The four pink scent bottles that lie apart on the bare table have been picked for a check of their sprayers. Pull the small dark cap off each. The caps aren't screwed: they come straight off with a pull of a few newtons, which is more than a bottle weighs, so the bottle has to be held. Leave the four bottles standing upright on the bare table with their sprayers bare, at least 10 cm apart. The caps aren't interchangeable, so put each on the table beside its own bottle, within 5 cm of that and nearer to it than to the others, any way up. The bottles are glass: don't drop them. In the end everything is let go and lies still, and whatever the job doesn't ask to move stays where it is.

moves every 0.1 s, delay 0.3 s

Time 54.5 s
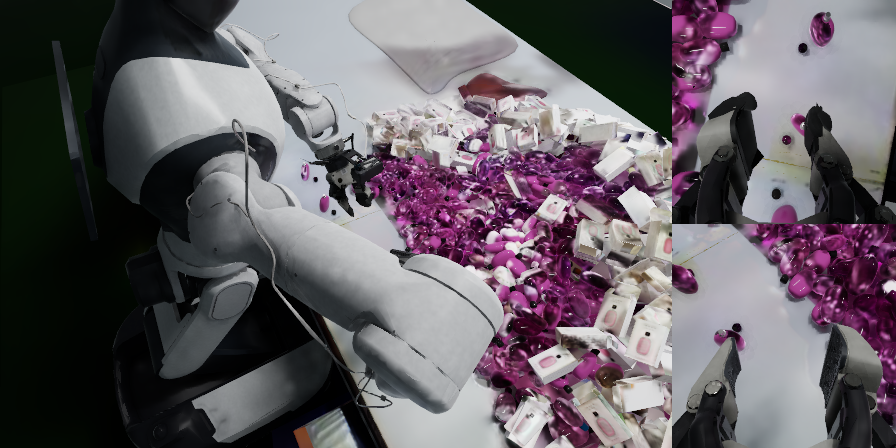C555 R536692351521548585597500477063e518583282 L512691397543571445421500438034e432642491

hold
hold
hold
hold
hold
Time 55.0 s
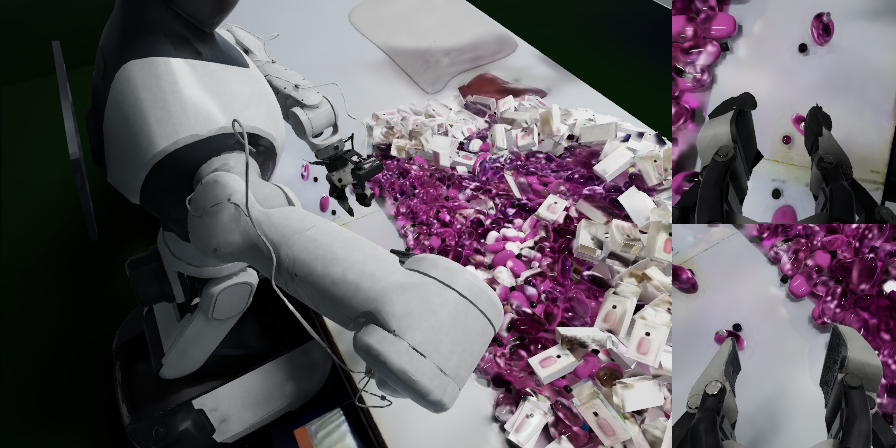C555 R536692351521548585597500477063e518583282 L512691397543571445421500438034e432642491

hold
hold
hold
hold
hold
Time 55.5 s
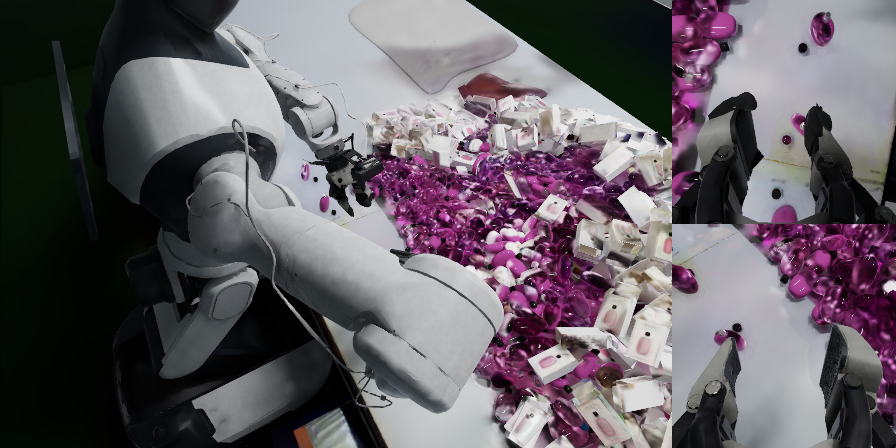C555 R536692351521548585597500477063e518583282 L512691397543571445421500438034e432642491

done
